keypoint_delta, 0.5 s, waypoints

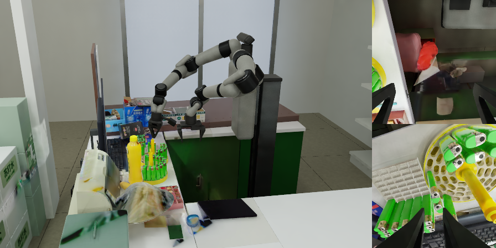R -171 707 1756, -13 99 -2, -9 -4 -100, 20. L 27 676 1623, 3 100 -1, 99 -3 12, 89. Camera 830, 0 34 94, 100 0 0

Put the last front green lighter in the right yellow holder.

R481490532506500477495500522
